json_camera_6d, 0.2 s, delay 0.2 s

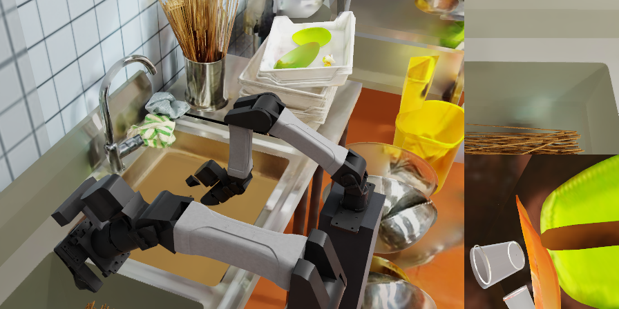R -129 244 1633, -71 68 17, 59 46 66, 28. L -246 207 1014, -70 32 64, 40 -57 72, 72. Camera 1287, 0 -79 -62
{"right": {"position": [-0.129, 0.244, 1.633], "rotation": [-0.370, -0.568, 0.735, 0.595, 0.463, 0.657], "gripper": 0.028}, "left": {"position": [-0.246, 0.207, 1.014], "rotation": [-0.593, -0.759, -0.268, 0.402, -0.568, 0.718], "gripper": 0.072}}

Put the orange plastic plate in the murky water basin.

{"right": {"position": [-0.104, 0.188, 1.615], "rotation": [-0.353, -0.574, 0.739, 0.602, 0.465, 0.649], "gripper": 0.028}, "left": {"position": [-0.246, 0.207, 1.015], "rotation": [-0.594, -0.759, -0.267, 0.402, -0.568, 0.718], "gripper": 0.073}}
